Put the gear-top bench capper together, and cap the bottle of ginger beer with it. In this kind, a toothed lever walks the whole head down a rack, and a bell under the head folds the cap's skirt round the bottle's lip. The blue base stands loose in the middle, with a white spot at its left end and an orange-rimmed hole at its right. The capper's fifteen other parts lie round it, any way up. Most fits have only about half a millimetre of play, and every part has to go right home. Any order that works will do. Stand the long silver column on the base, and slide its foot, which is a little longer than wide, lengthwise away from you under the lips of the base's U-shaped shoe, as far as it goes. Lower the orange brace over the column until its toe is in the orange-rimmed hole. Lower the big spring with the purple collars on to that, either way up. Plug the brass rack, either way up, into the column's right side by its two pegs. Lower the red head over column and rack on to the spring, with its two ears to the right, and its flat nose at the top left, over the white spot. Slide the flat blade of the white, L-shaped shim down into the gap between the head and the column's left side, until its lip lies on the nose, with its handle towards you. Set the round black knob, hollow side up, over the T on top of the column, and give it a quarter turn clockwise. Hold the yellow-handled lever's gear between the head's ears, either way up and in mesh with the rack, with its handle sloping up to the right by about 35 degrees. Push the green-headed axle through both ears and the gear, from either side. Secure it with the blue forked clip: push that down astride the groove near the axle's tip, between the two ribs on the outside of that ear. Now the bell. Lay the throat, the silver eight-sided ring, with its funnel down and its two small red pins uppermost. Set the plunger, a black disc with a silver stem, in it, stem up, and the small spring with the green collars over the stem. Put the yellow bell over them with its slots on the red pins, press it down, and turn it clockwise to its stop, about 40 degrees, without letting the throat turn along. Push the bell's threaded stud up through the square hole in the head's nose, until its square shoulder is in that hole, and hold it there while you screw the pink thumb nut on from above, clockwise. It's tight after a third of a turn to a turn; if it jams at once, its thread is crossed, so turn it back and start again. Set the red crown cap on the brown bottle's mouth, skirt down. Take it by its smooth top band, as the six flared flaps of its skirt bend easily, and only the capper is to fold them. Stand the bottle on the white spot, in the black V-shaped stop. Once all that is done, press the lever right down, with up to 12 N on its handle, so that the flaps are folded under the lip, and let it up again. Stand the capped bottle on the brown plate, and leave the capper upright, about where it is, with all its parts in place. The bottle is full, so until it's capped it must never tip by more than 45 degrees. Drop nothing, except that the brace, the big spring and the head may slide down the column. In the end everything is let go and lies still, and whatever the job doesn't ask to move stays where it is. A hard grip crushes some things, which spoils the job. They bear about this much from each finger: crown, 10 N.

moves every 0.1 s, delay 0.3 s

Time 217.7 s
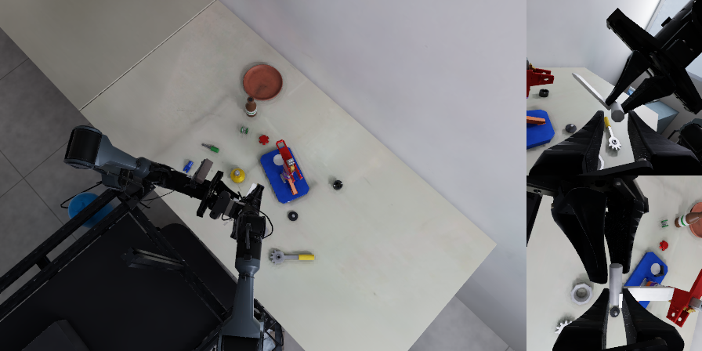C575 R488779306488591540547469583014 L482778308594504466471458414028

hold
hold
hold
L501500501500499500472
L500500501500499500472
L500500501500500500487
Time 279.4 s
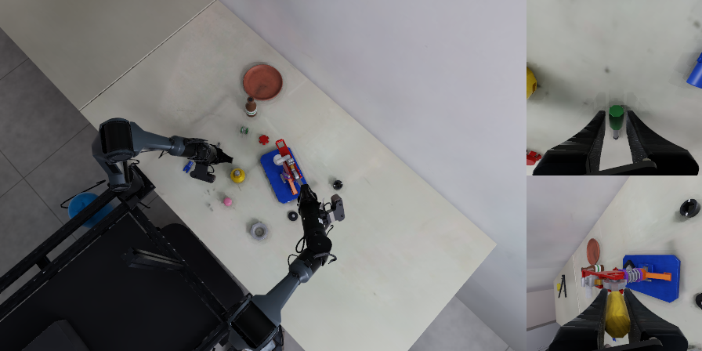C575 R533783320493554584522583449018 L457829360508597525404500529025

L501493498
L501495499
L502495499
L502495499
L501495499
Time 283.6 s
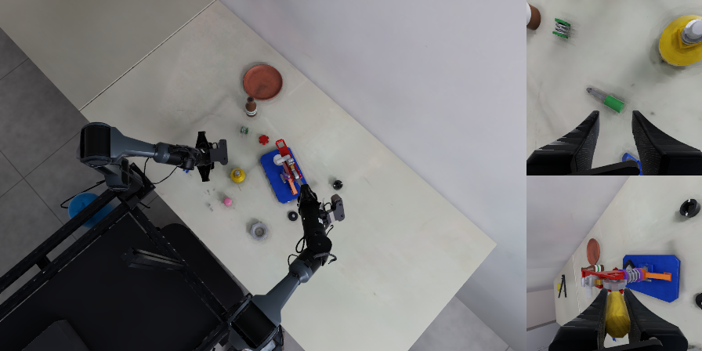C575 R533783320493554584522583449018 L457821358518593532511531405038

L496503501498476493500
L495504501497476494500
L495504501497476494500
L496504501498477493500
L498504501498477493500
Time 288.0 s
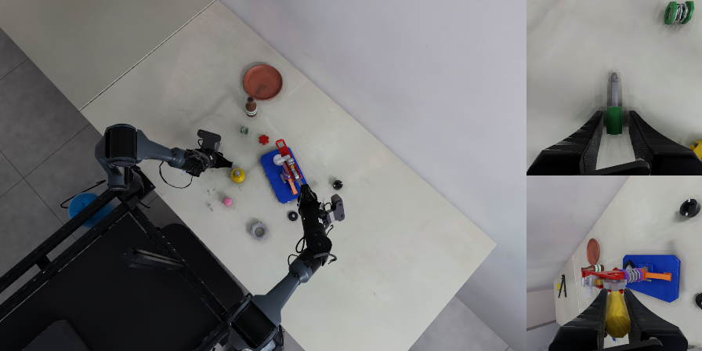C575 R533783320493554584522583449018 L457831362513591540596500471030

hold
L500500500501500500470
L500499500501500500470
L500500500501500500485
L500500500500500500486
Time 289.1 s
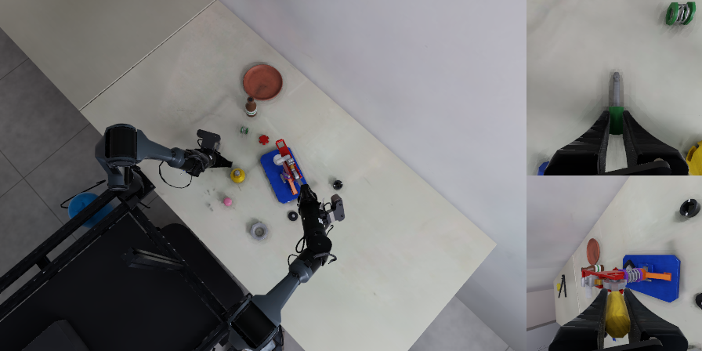C575 R533783320493554584522583449018 L457831362513590541596499471015

L503483500
L503492500
L503494500
L504494500
L503495500
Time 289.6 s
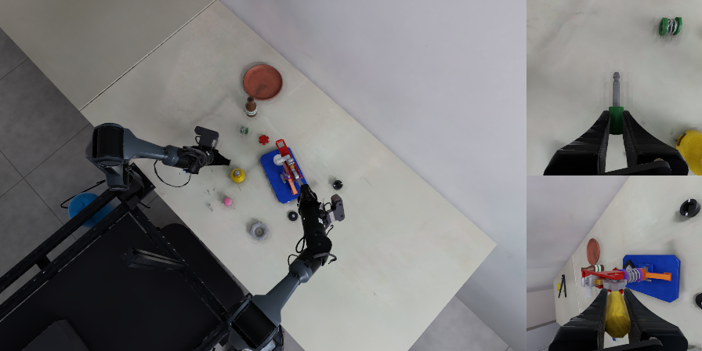C575 R533783320493554584522583449018 L456824362512591541595501470015

L502497500
hold
hold
hold
L511493492501505500490
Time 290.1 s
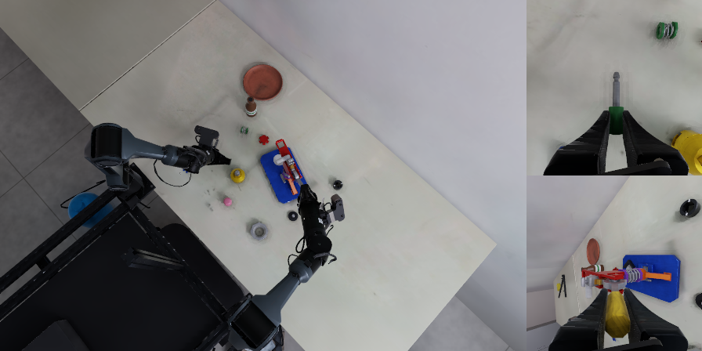C575 R533783320493554584522583449018 L457823362513590541596500471015

L522486484501510500490
L526483480501513499490
L527483477501514499490
L527482475501515500490
L526483477501514500490
L526483477501514500490
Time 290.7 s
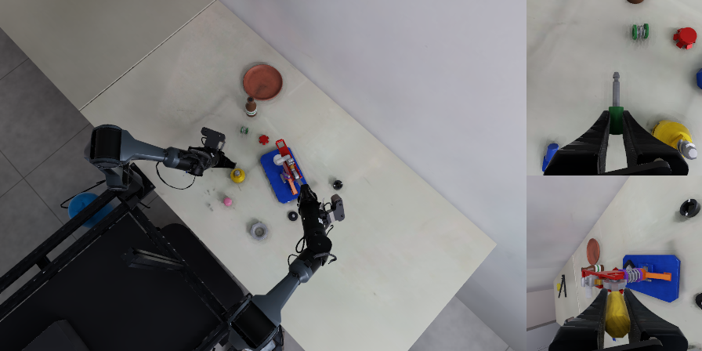C575 R533783320493554584522583449018 L464819358517590540593499462015

L527483476501515500490
L525486477501514500490
L526487476501514501490
L527487475501515501490
L526487477501514501490
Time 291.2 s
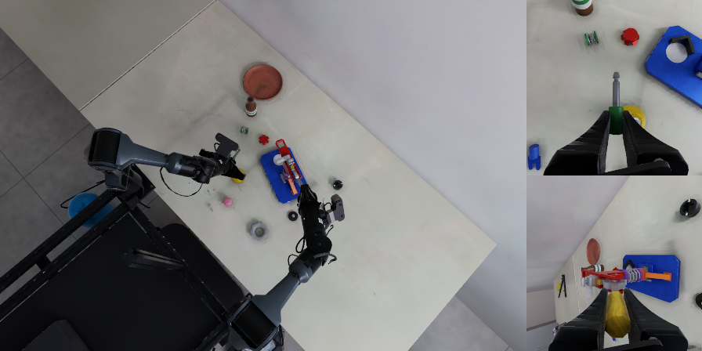C575 R533783320493554584522583449018 L475810348527589537583497445015

L527487476501514501490
L528486475501515501490
L526488477501514501490
L527487476501515500490
L528486475501515500490
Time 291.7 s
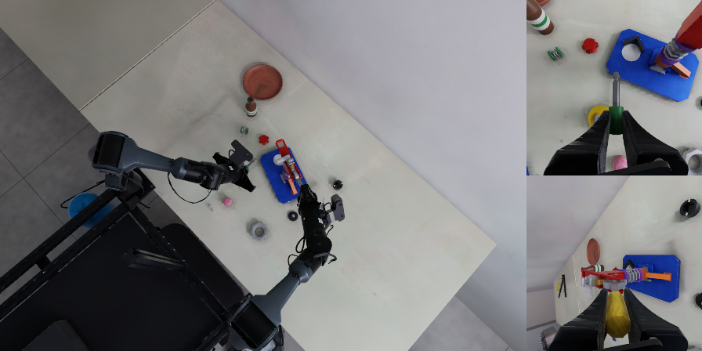C575 R533783320493554584522583449018 L487802339535588532571498430015

L527488476501514500490
L526488476501514500490
L523490479501512501490
L520492481501511501490
L516494484501509501490
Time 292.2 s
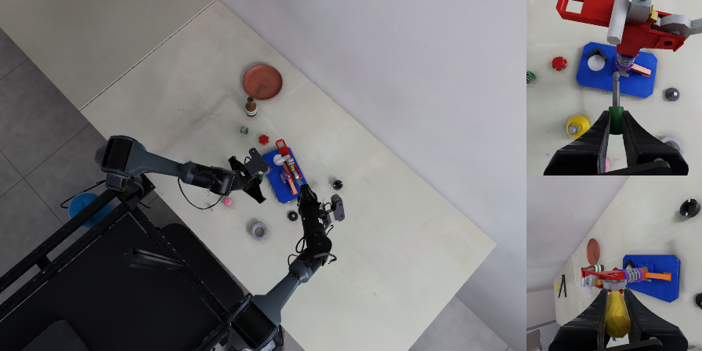C575 R533783320493554584522583449018 L498795330541588525556498417015

L513497487501508500490
L511502493501505500490
L511505498
L510507500
L510507502
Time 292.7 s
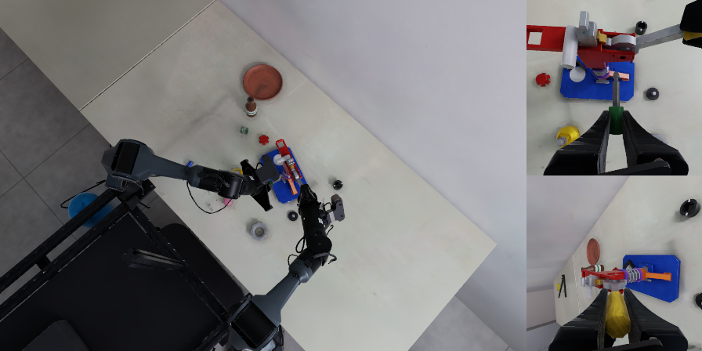C575 R533783320493554584522583449018 L506791324544588521545499411015

L510506502
L510506504
L509505504
L506504503
L504504502
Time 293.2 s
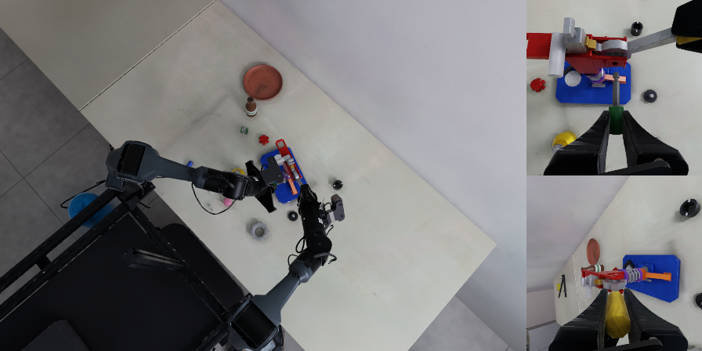C575 R533783320493554584522583449018 L509792324544588520543500410015

L504503501
L504503501
L504503501
L503503501
L502501500
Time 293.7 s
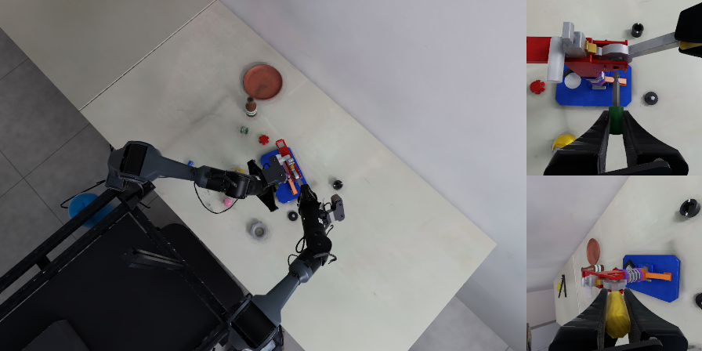C575 R533783320493554584522583449018 L510793325543588520543500410015

L502500499
hold
hold
hold
hold
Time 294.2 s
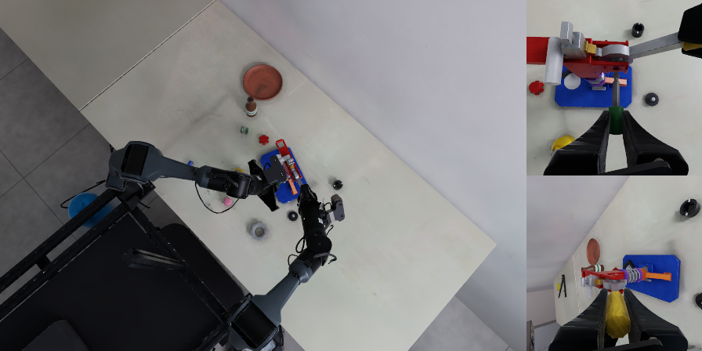C575 R533783320493554584522583449018 L510793325544588520543500410015

hold
R501502500 L500501501
R501503501
R501503501
R501502501
R501502501 L501501502
R501503501 L503501503
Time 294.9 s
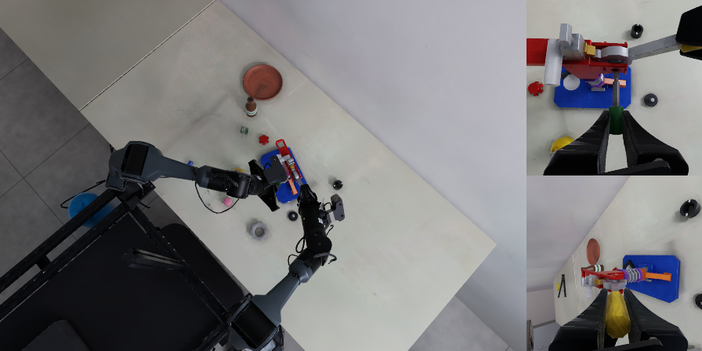C575 R533783320493554584523583449018 L511793325544587520543499410015

R501502501 L505500503
R500502500 L507499503
L507497502
L508497503
L507497503
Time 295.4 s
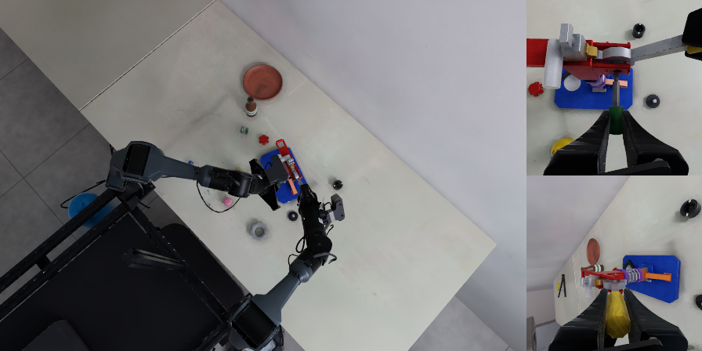C575 R533783320494554584523583449018 L511794326543588520543500410015

L506497503
L506497503
L506497503
L506497503
L506497503
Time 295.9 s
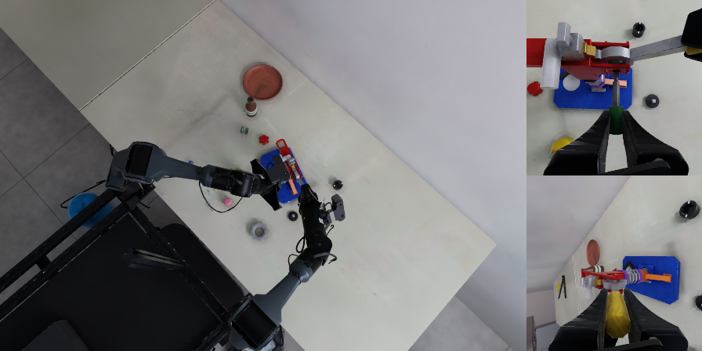C575 R534783320494554584522583449018 L512794326542589520543500410015

L506497503
L506497503
L505497503
L505498503
L506498502
L506497502
L505497503
L505498503
L506498503
L505498503
L503497501
L501497499
L500497498
L497497497
L495497496
L494497496
L495497496
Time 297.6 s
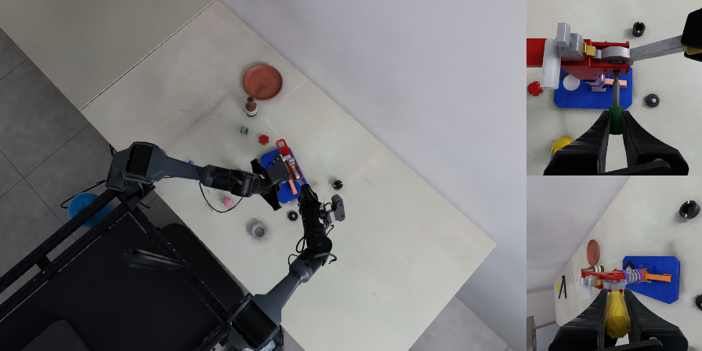C575 R534783320494554584522583449018 L512794325542589520543500410015

L496497497
L496496496
L496497497
L496496497
L496497498
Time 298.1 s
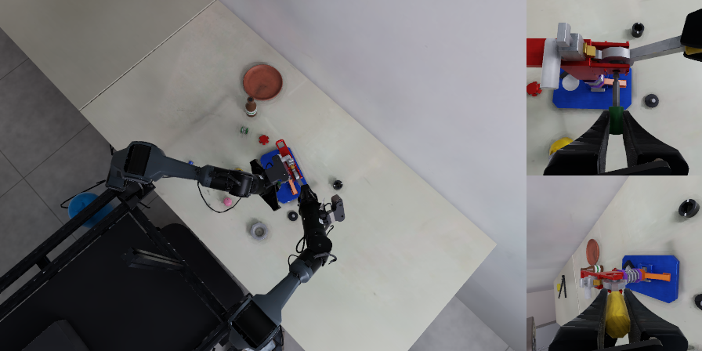C575 R534783320494554584522583449018 L511795325543588520543499410015

R502499501 L497498498
R502499501 L497499498
R502499501 L497502498
R502499501 L497502499
R502499501 L497502499
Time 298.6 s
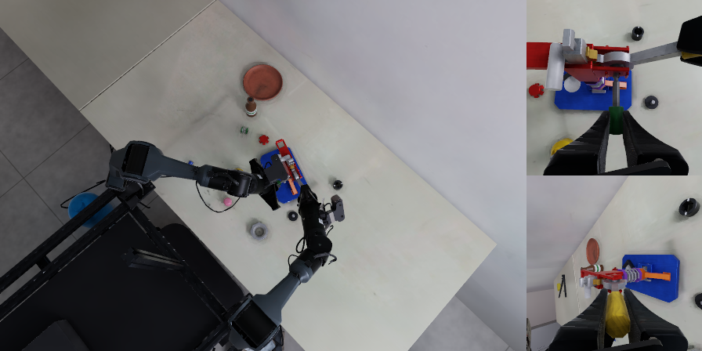C575 R533784319493554584522583449018 L511793326545587520543499410015

R502499501 L498501500
R502499501 L498501500
R502499501
R502499501
R502499501
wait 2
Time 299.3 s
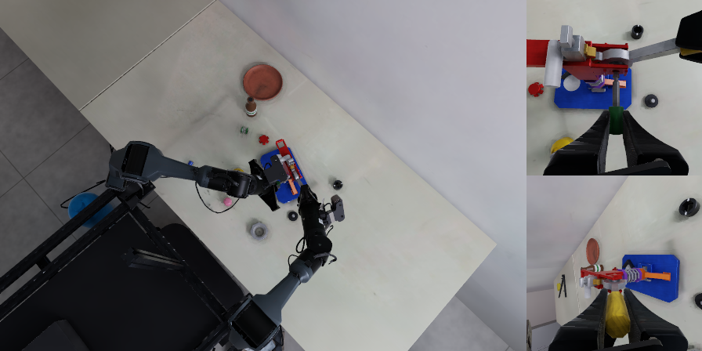C575 R533784319493554584522583449018 L511793325544587520543500410015

hold
R500499500
R498499501 L500501499
R498499501
hold
L502501502
L504501504
L506501505
L508501504
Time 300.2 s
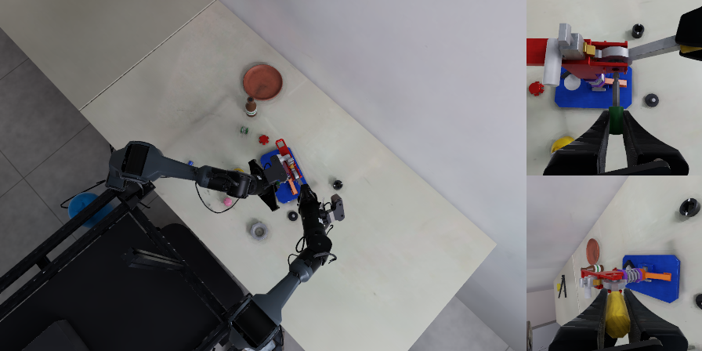C575 R533783320493554584522583449018 L511794325544588520543500410016

L509501505
L509501506
L508501505
L507501505
L506501506
L506500505
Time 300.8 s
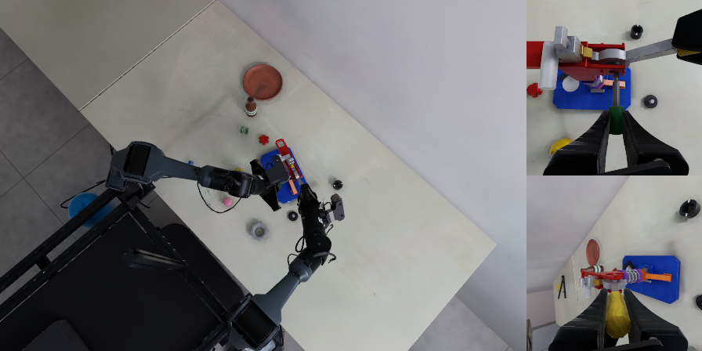C575 R533783320494554584522583448018 L512794325543588520543499410016

L506501505
L506501506
L506501505
L505500505
L505500505
L505500505
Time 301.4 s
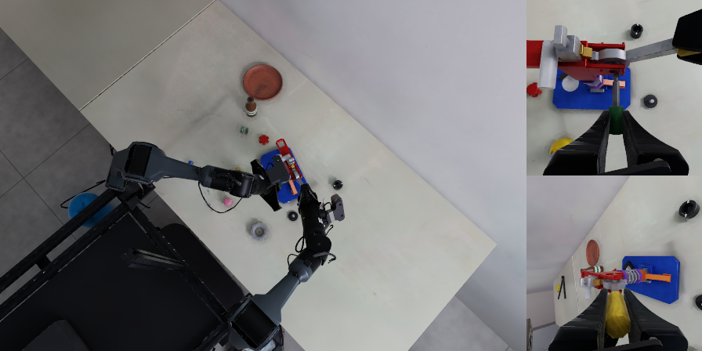C575 R534783320494554584522583448018 L512794325543588520542499409016

L504500504
L504500504
L504500505
L504500505
L504500504
L504500504
L504500505
L504500505
L502500503
L500500501
L498500500
L496500498
L494499497
L493498497
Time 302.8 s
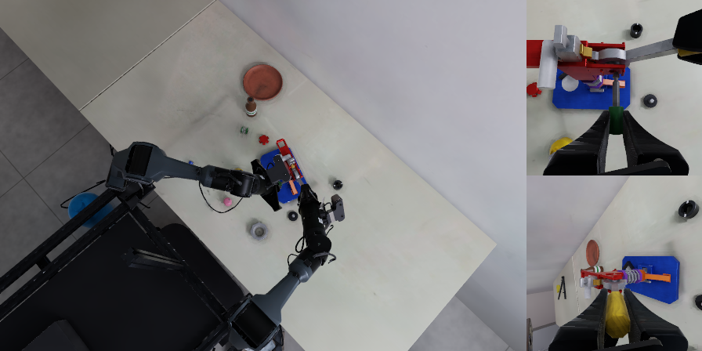C575 R534783320495554584522583448018 L512794325542588519542499409016

L495496497
L496495496
L496495496
L496495496
L496495496
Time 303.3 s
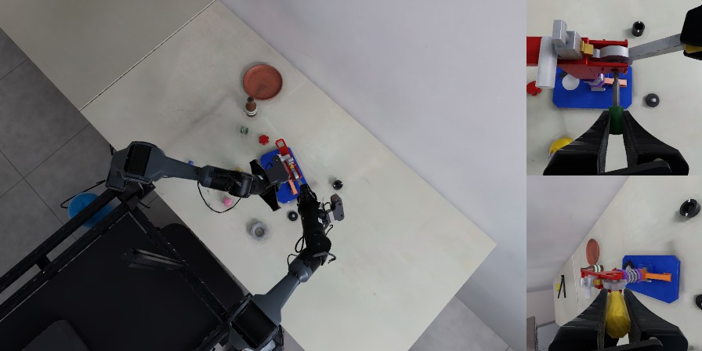C575 R533783320494554584523583449018 L511795325543588520543500410016

L497496496
R502500500 L498497496
R502500500 L499499497
R502500500 L499500497
R502500500 L498501498
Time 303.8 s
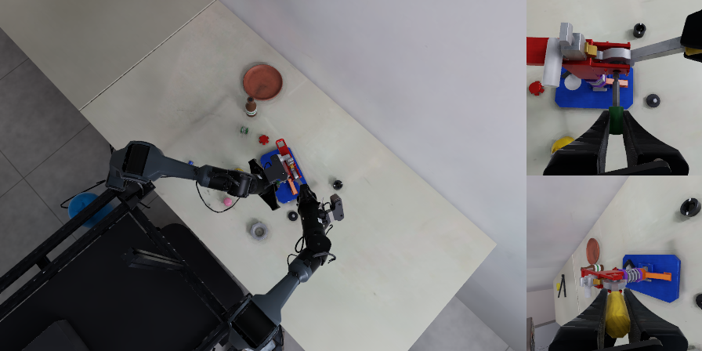C575 R533783320493554584523583449018 L511794326543588521543500410016

R502500500 L498502498
R502500500 L498501499
R502500500
R502500500
R502500500
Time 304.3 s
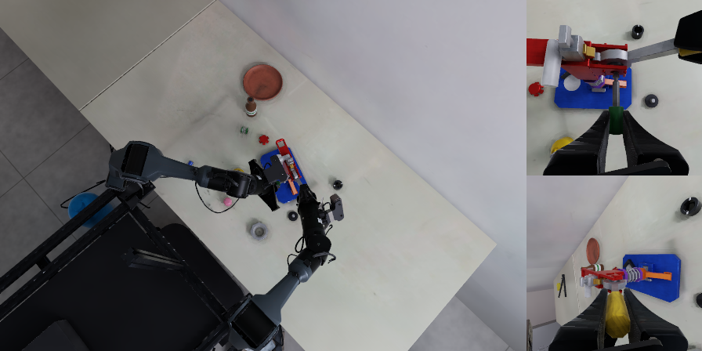C575 R533783320493554584522583449018 L511794325544587520543499410016

L498501502499502501490
L496500505498505501490
L497500505498505501490
L500500505499503500490
L501500504
L502500502
L502499502
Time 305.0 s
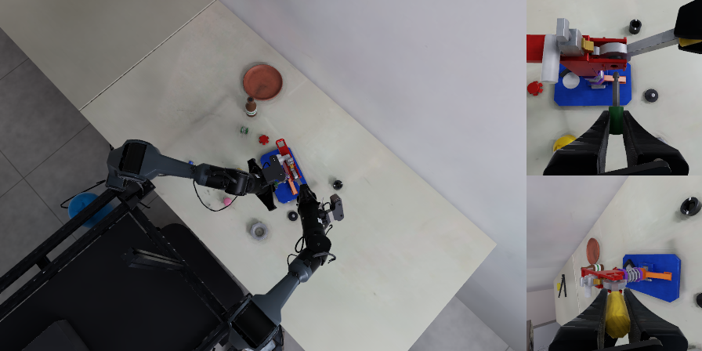C575 R533783320493554584522583449018 L509794325543588517539499408016

L502499502
L502499502
L501499501
L501500501
hold
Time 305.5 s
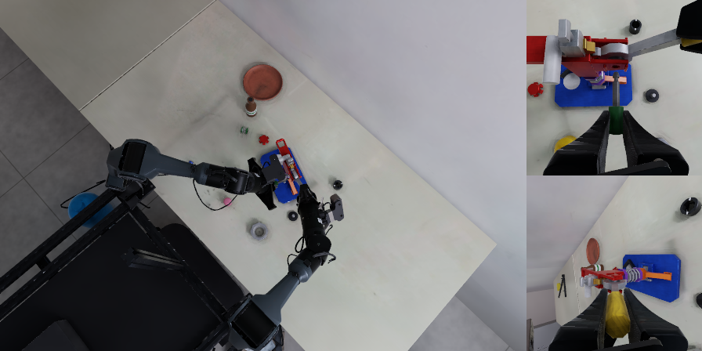C575 R533783320493554584522583449018 L509794326544588517538499408016

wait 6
L500500499
R500499500 L501500497
L501500497
L501500497
L503499500
L505499502
L506500503
L506502504
L505502505
R498499500 L506502505
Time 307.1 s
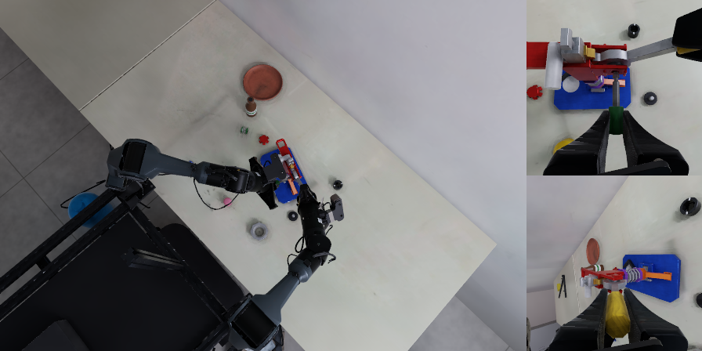C575 R533783320494554584522583448018 L511793326545588517538498408016

R497500500 L505502505
R498500500 L504502505
R498500499 L504502505
R498500500 L503501503
L503501502
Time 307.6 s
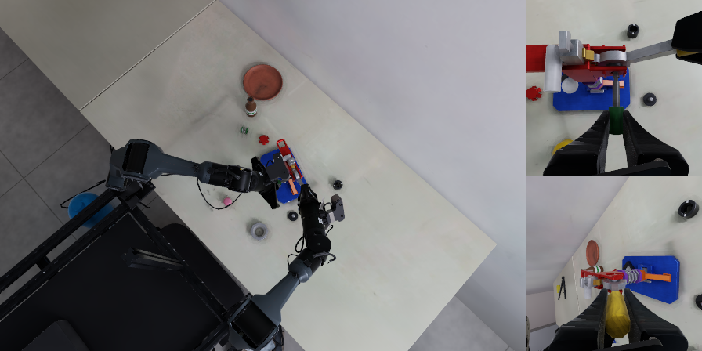C575 R533783320494554584522583448018 L512793326544588516538498408016

L503501502
L502500502
L501500502
hold
hold
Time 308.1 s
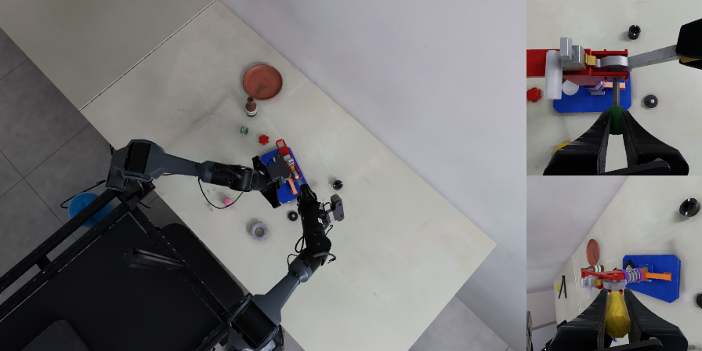C575 R533783320494554584522583448018 L513793327544588516539498408016

R501500499
hold
L502500500
L504500499501499500490
L505500499502498500490
L505500499502498499490
L502500498
L499500498
L499500497
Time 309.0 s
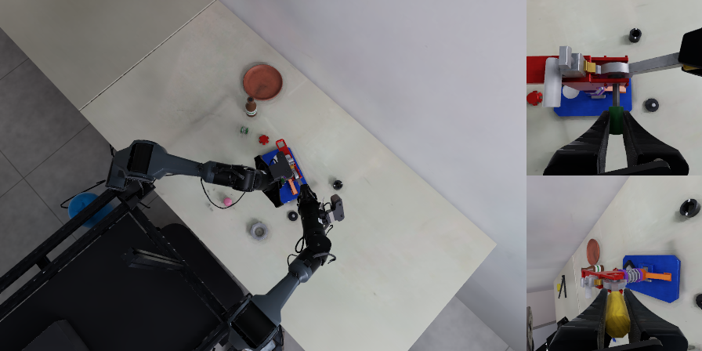C575 R533783320494554584522583449018 L514793328544588518539499408016

L498500497
L498500497
L498500497
L499500498
hold
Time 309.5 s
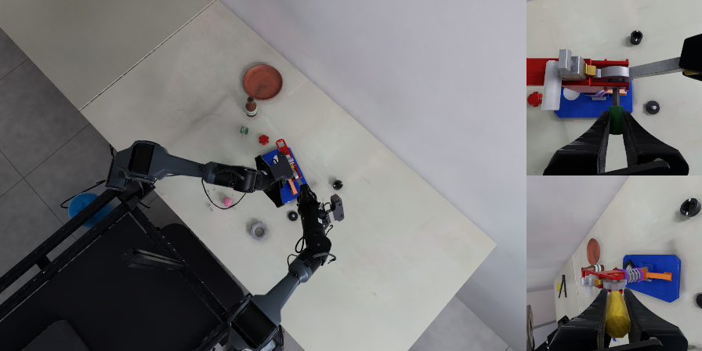C575 R533783320493554584522583449018 L515794328545587519540499408016

hold
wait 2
R501500500500500500514 L500500501500500501509
R501500500500500500508 L502500503
R500500500500500500505 L503500504
L504500504
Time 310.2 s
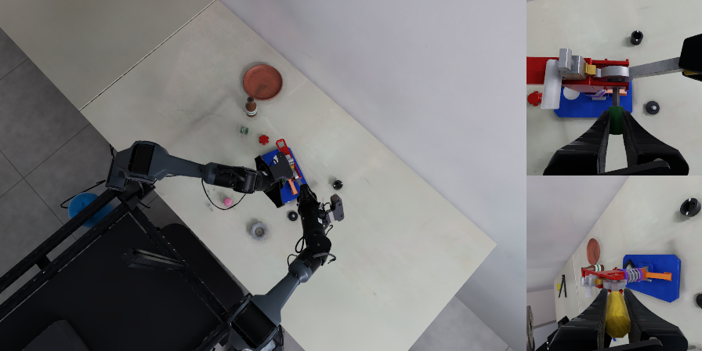C575 R533783320493554584522583449019 L515794328545587520541500409016

L505500503499501501500
L505500503
L504500503
L503500503
L502500502
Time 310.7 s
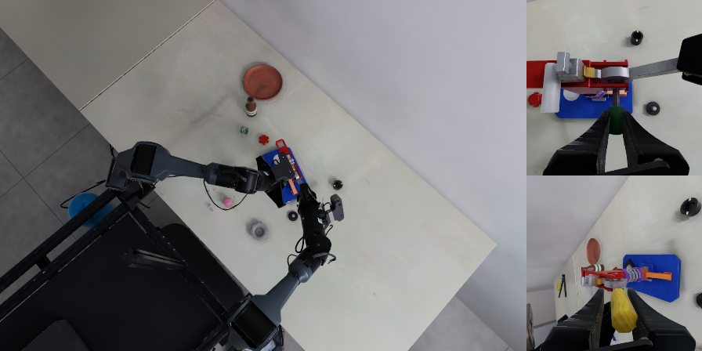C575 R533783320493554584522583449026 L516794328544588520540501408016

L502500502
L501500502
L501500502
hold
hold
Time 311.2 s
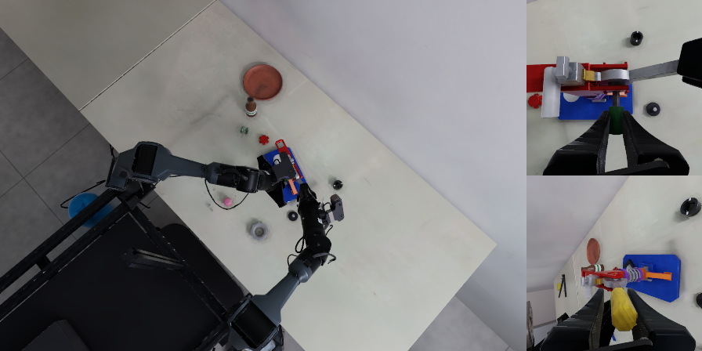C575 R533783320493554584522583449026 L516794328544588519540501408016

hold
hold
hold
L502500500
L504500499500498500500
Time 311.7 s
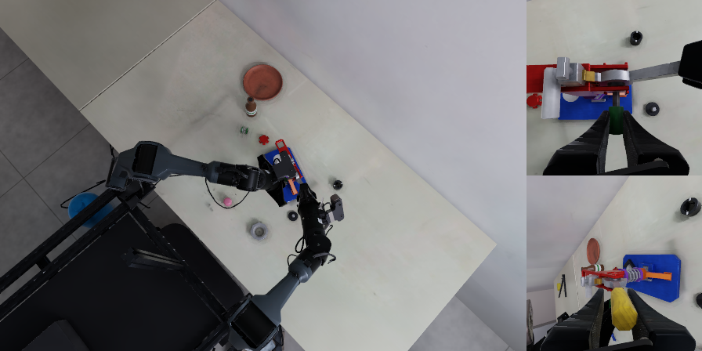C575 R533783320493554584522583449026 L516794328544588518540500408016

L505500499500497500500
L504500499500497501500
L503500499
L502500499
L501501498
L501501498
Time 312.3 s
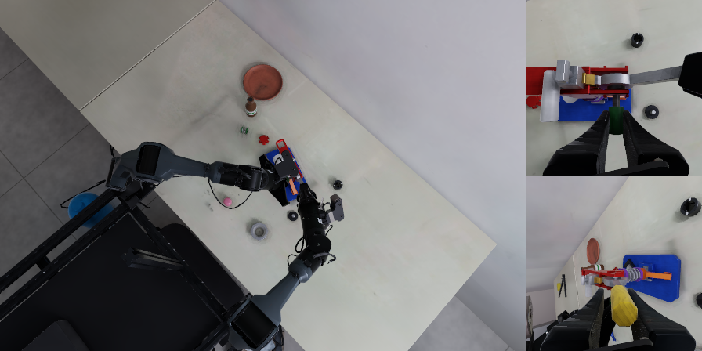C575 R533783320493554584522583449026 L518793328543588519542499409016

L501501498
hold
hold
L502500501
L504500504501499500500
L505500505
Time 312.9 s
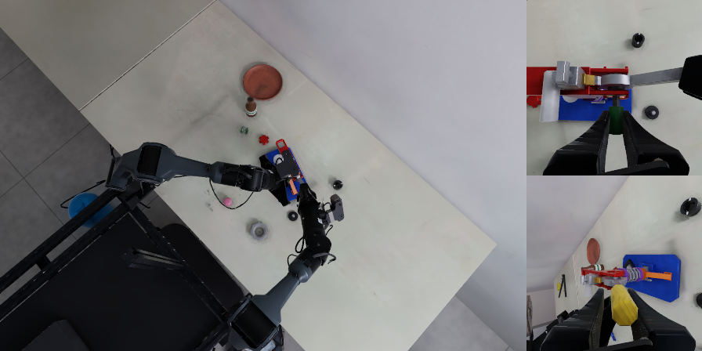C575 R533783320493554584522583449026 L518793328542589519543499410016

L506500504500499501500
L504499504
L500499503
L498499501
L497499501
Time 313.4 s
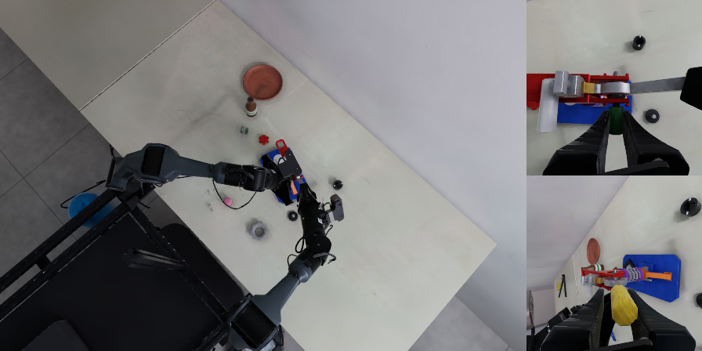C575 R533783320493554584522583449026 L520794329542589521544500410016

L498499501
L498499501
L498499501
L498499501
L498499501
hold
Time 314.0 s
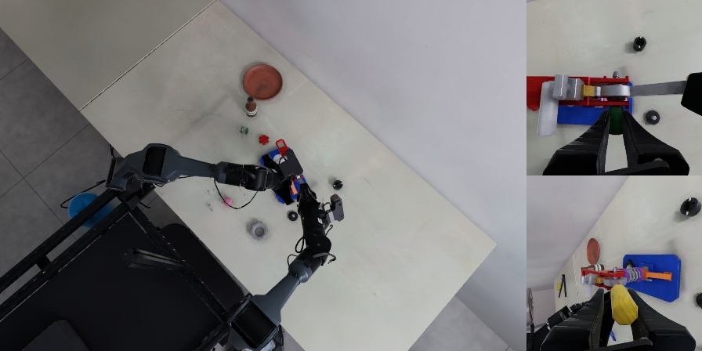C575 R533783320493554584522583449026 L520794330541589521544500410016

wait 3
L497500499
L496499496
L496499497500500500514
L497499497500500500509
L498500497
L498502497
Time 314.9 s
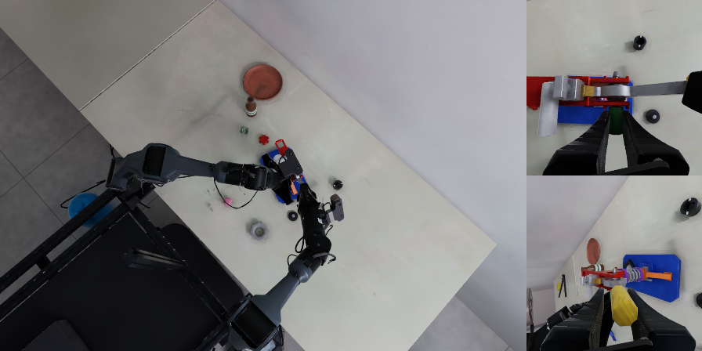C575 R533783320493554584522583449026 L520794330541589520544500410019

L498503497
L498503497
L495493495
L492483494
R501495491 L489476492
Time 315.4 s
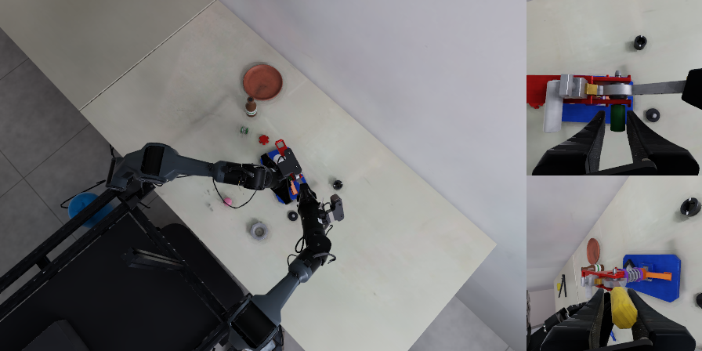C575 R533783320493554584522583449026 L519793330541589520544500410026

R502489483 L487473491
R501488481 L492480493
R500492484 L497488495
R499496488 L501494497
R498498489 L501497497
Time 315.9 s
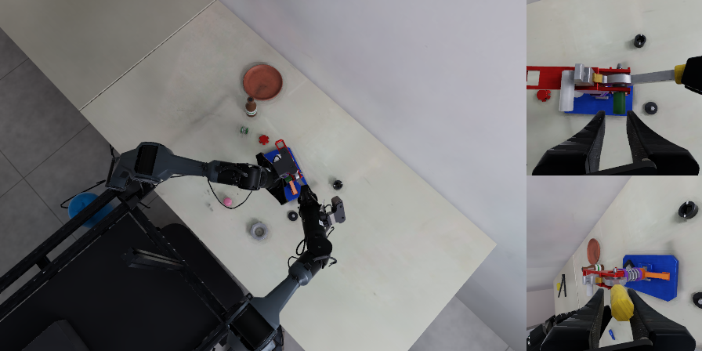C575 R534781317494554584523583449026 L515787328540589521545501411026

R498498489 L502497497
R498497489 L502497497
R499499491 L502498498
R498500494
R498502496
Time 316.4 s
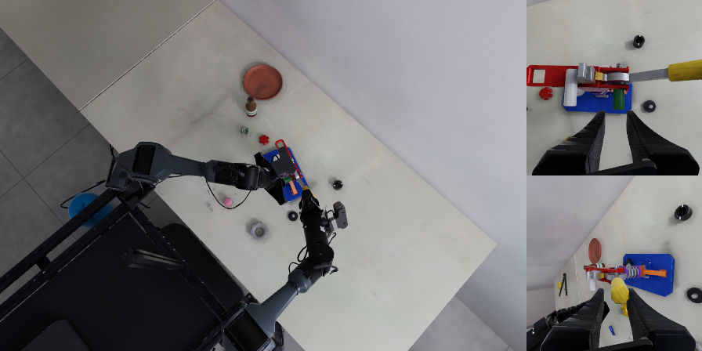C575 R534778313494553584524583449026 L515785328541589521545500411026

R498502497
R498502497
R498502497
R499502497
R499501498
hold
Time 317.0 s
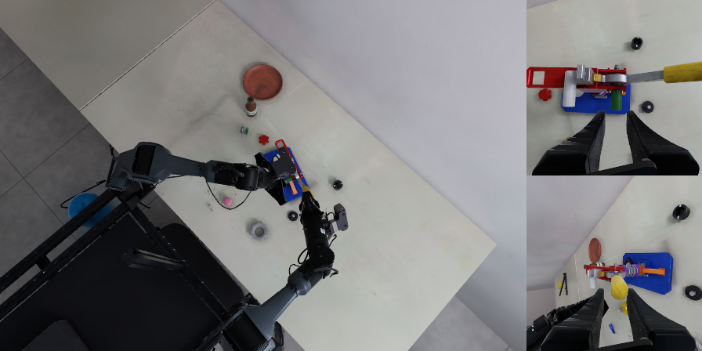C575 R534777312494553584523583449026 L515784327541589520544500410025

hold
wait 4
L487506505498498503500
L474513510496496506500
L468516512494495507500
L466516514492493507505
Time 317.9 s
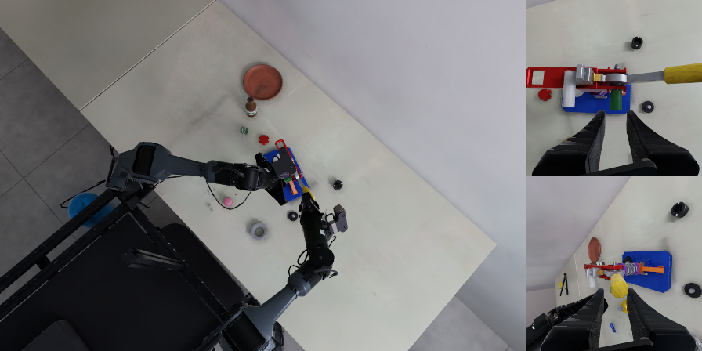C575 R534777311493554584522583449026 L515785327541589520544500410025

L466515516491492506505
L468513515492493505500
L467514514492493505500
L465515514492493506500
L467515513492493506500
